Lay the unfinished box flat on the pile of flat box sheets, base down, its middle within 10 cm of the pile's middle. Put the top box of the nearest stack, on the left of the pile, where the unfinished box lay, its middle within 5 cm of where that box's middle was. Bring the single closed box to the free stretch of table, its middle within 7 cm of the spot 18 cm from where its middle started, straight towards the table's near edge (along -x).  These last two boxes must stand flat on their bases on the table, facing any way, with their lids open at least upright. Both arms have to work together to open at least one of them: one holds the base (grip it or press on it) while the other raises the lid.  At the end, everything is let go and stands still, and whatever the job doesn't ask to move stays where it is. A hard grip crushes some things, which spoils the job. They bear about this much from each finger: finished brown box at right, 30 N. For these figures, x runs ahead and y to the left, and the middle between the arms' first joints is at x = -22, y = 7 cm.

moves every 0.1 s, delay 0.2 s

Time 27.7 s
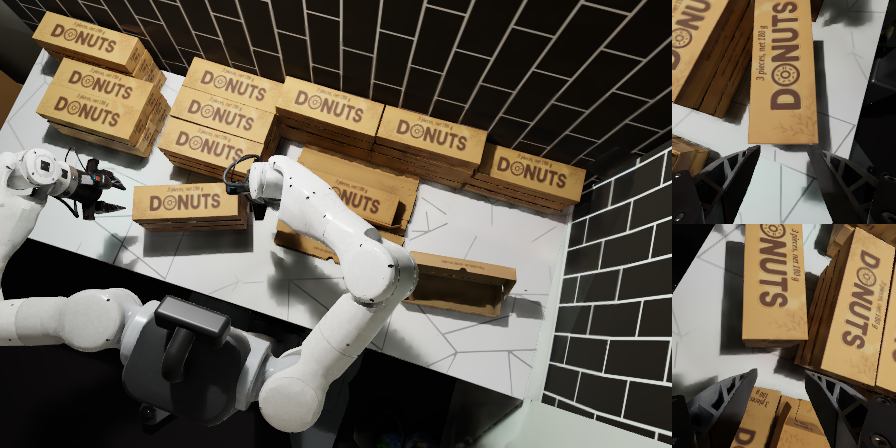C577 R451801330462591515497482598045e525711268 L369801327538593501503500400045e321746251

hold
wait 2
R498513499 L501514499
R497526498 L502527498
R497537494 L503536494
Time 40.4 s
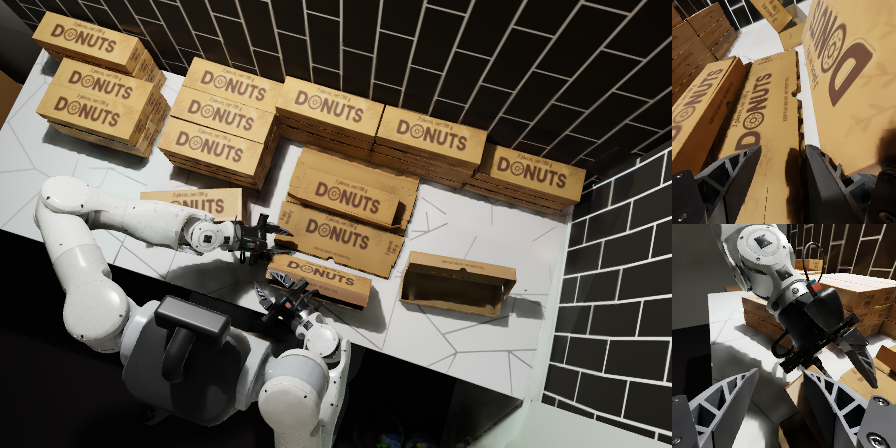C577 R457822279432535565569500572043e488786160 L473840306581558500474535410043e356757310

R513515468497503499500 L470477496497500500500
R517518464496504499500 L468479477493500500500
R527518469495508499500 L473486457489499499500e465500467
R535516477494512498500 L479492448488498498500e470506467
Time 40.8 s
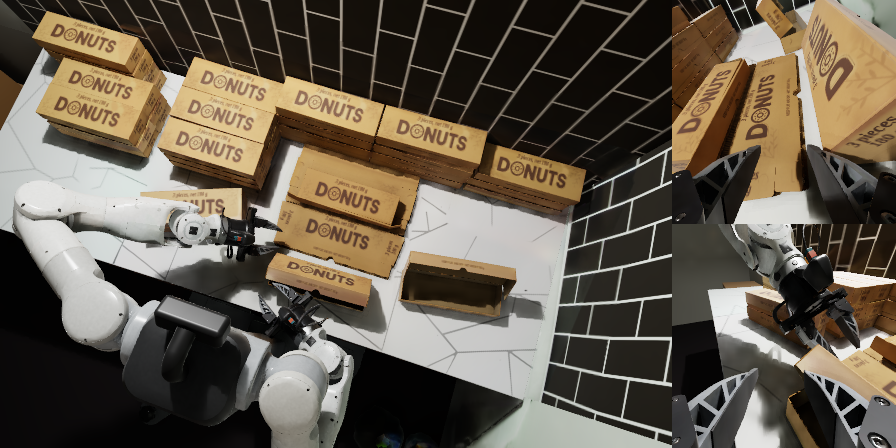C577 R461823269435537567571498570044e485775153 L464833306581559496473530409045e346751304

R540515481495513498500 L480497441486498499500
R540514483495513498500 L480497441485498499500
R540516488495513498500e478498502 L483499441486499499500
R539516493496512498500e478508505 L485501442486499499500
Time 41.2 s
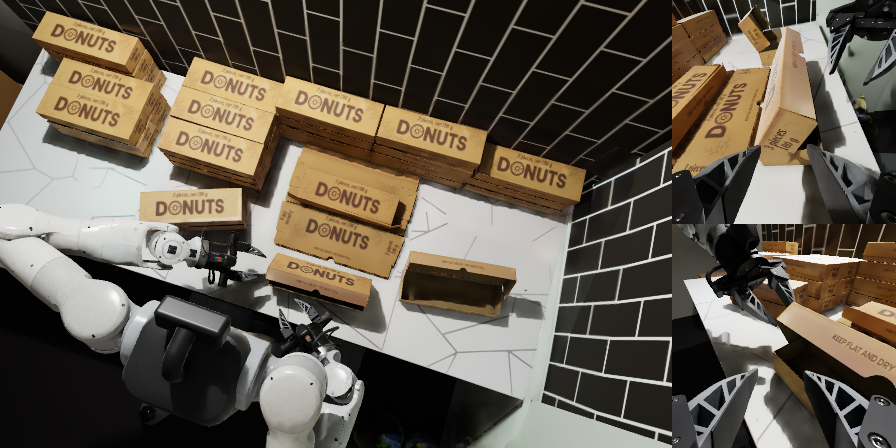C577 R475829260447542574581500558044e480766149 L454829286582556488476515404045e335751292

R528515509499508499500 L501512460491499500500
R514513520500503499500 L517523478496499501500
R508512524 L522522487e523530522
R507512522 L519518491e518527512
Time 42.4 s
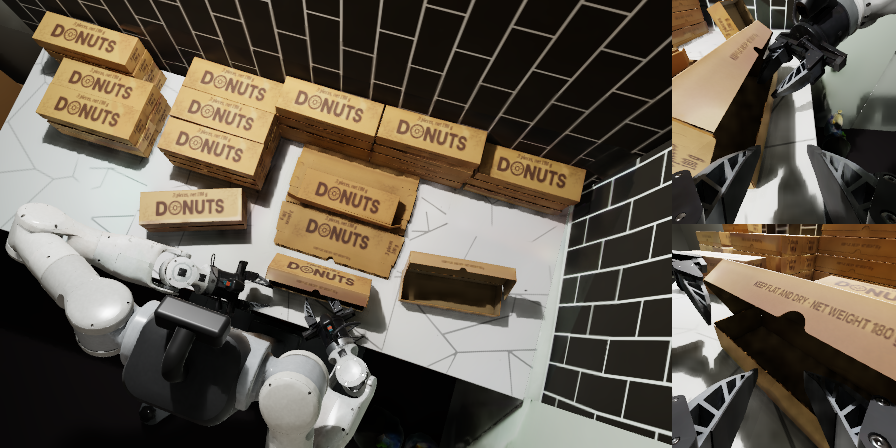C577 R490841268459545579588498547044e480779155 L460837269582553480477499403045e341761296

R500508495 L509470526
R500508495 L509474529e496494498
R500508495 L509481530e499498500
R500508495 L508488529
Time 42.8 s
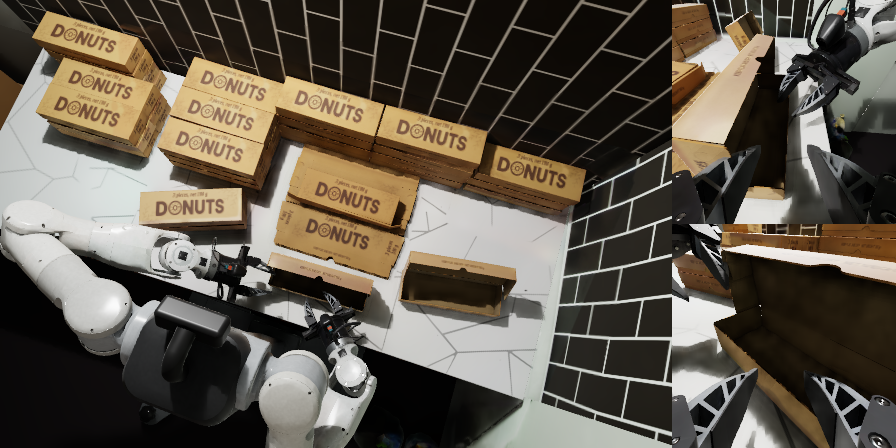C577 R490841268459545579588498547044e480779155 L463826278582553480477499403045e340756296

R500508495 L505494517
R500508495 L503498507
R500508495
R500508495
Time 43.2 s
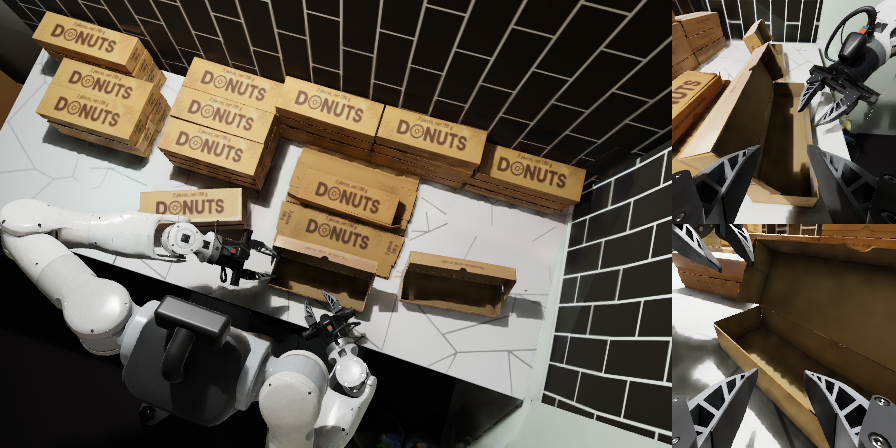C577 R490841268459545579588498547044e480779155 L465822286582553481477500403045e340756297

R500508495
R500508495
R500508495
R500508495
R500508495
R500508495
R500508495
R500508495
R500508495
R500496494 L490495492
R500485493 L481490484
R495479480 L473490495
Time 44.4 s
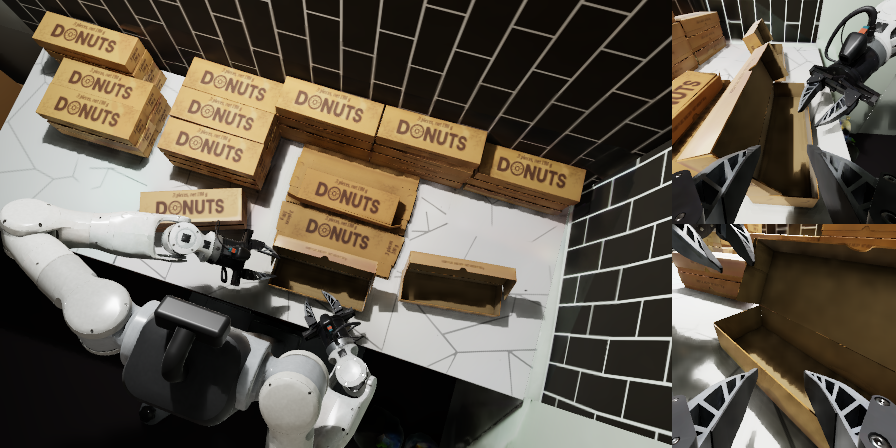C577 R490841268459546579588499547044e479777155 L465821286582553481477500403045e339755296

R489480468 L469491510
R488486464 L472493518
R490489468 L476495517
R495494481e478485500 L487497509
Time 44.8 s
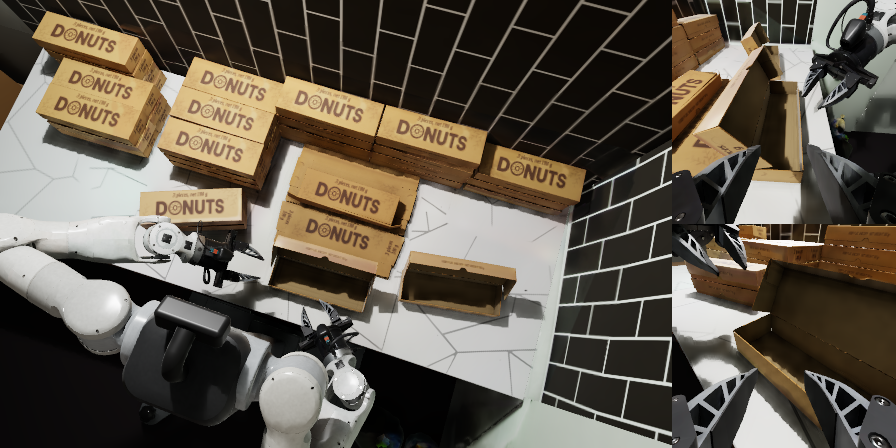C577 R488833260459546579588498547044e475768151 L454818286582553480477499403045e331750286

R498499493e485499503 L495500504
L499500500
hold
hold
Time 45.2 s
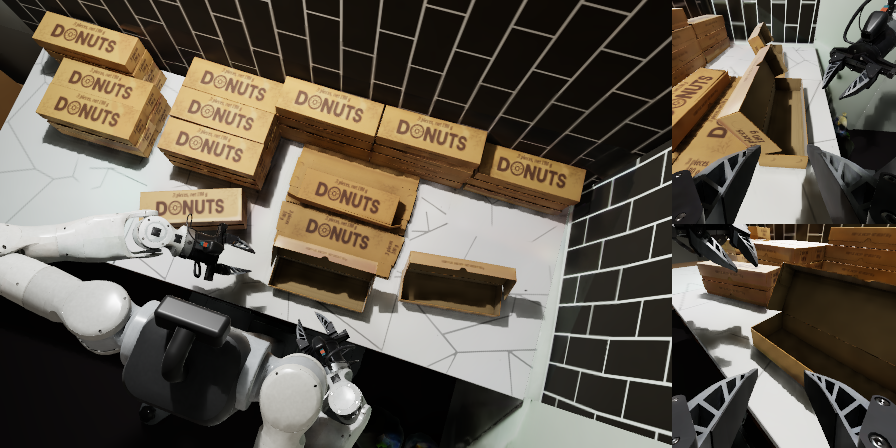C577 R486831253459547578588500547044e469761150 L450817289582553481477500403045e328747282

hold
hold
hold
hold
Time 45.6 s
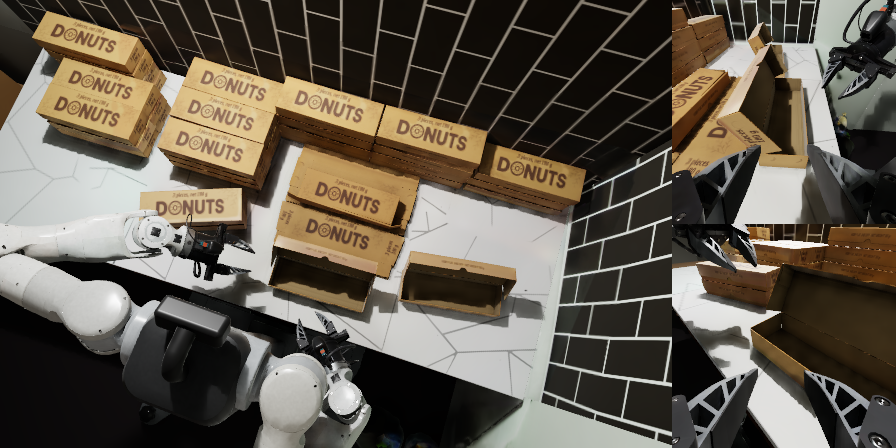C577 R486830253459547578588500547044e469762150 L450817289582553481477500403045e328747282

hold
hold
hold
hold
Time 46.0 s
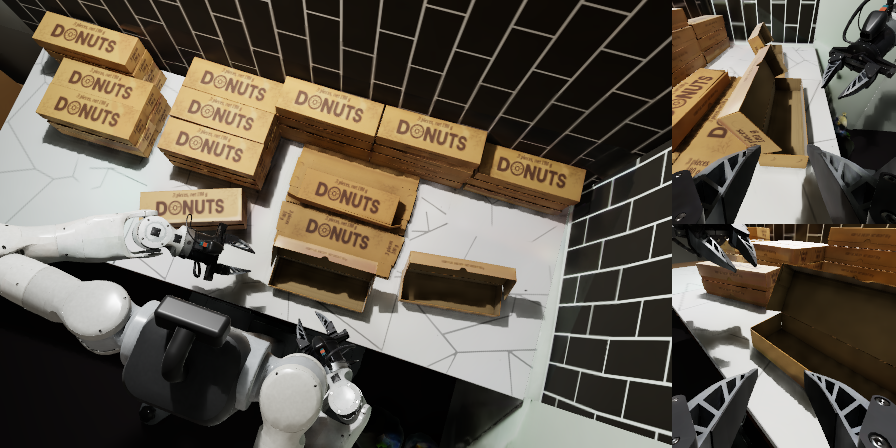C577 R486830254459547578588500547044e469762150 L450817289582553481477500403045e328747282

hold
hold
hold
hold
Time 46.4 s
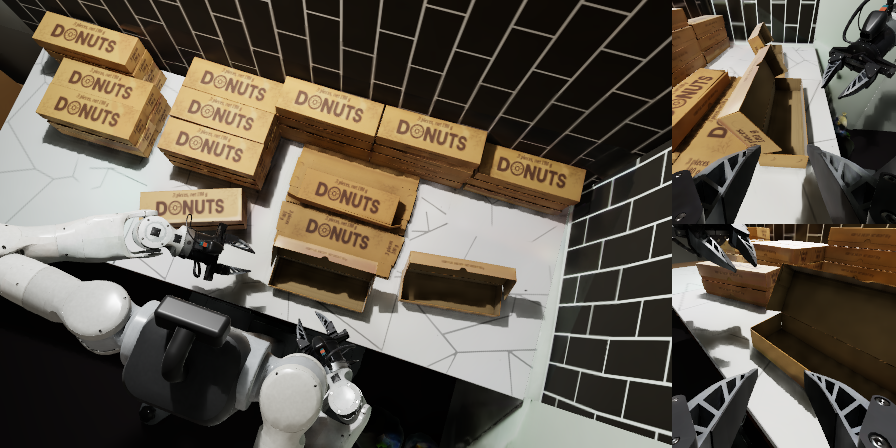C577 R486830254459547578588500547044e469762150 L450817289582553481477500403045e328747281

done
